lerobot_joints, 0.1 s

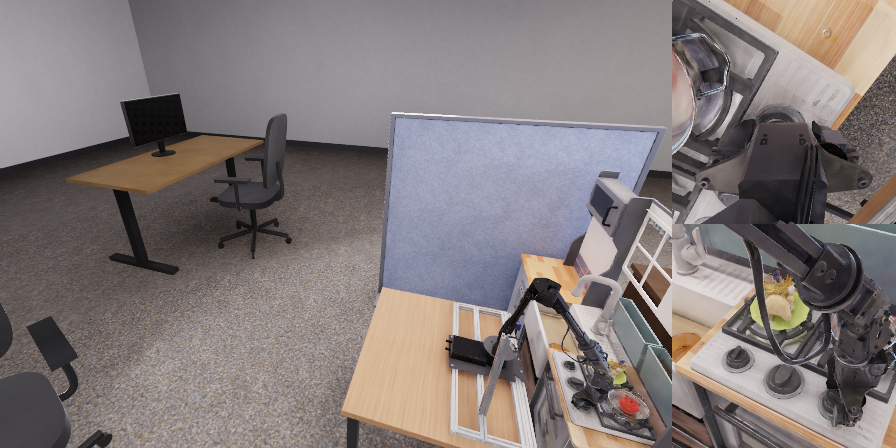R joints -21 10 37 0 44 38, 246 -92 19, 0 0 -100, -85 -53 0, 49. Camera -249 -997 997, -31 84 -46, 94 34 0
{"j1.pos": -21.4, "j2.pos": 9.5, "j3.pos": 36.6, "j4.pos": 0.2, "j5.pos": 43.7, "j6.pos": 37.5, "grip.pos": 88}

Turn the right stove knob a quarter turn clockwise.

{"j1.pos": -23.9, "j2.pos": 2.3, "j3.pos": 32.8, "j4.pos": 0.7, "j5.pos": 53.6, "j6.pos": 34.9, "grip.pos": 90}
